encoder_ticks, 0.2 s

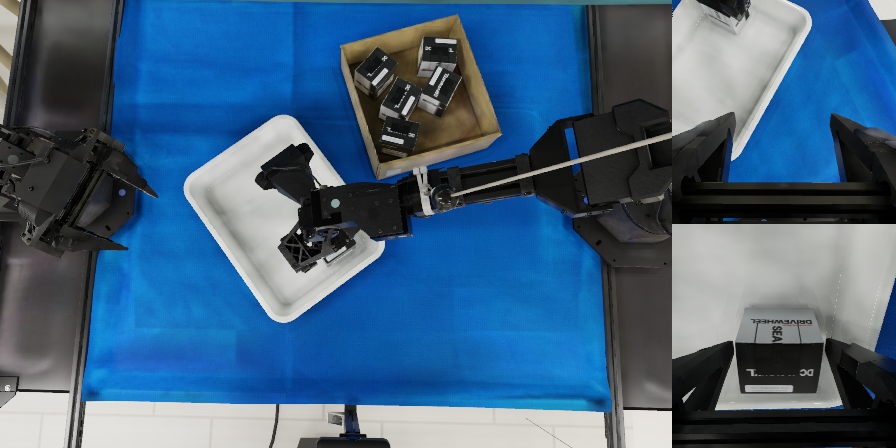R joints 8 37 -18 1 73 59, -73 35 54, 1 -1 -100, 62 -78 2, 68. L joints -21 -64 56 -4 53 4, -81 283 225, -28 -64 -72, -91 40 0, 70. Camera -199 18 877, 18 1 -98, 3 -100 -1
2136,2467,1838,2055,2881,2721,68,1815,1322,2691,2006,2653,2098,70

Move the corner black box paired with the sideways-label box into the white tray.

2132,2457,1842,2054,2881,2717,70,1815,1322,2691,2006,2653,2098,70
